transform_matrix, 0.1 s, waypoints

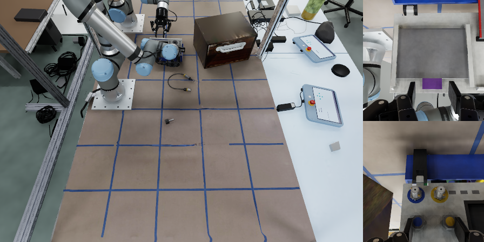R 396 -96 139, 6 81 -58, -100 7 0, 56. L 297 -39 195, -8 -90 -42, 100 -9 0, 46. Camera 436 -1136 1006, 0 49 -87, 100 -1 0
right matrix: -0.042 -0.997 0.060 0.396 -0.580 0.073 0.811 -0.096 -0.814 0.000 -0.581 0.139; gripper: 0.056
left matrix: 0.033 0.996 -0.081 0.297 0.418 -0.087 -0.904 -0.039 -0.908 -0.004 -0.419 0.195; gripper: 0.046

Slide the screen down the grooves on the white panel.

right matrix: -0.045 -0.997 0.062 0.396 -0.574 0.076 0.815 -0.096 -0.817 0.001 -0.576 0.138; gripper: 0.016
left matrix: 0.036 0.996 -0.078 0.305 0.416 -0.086 -0.905 0.007 -0.909 0.000 -0.417 0.232
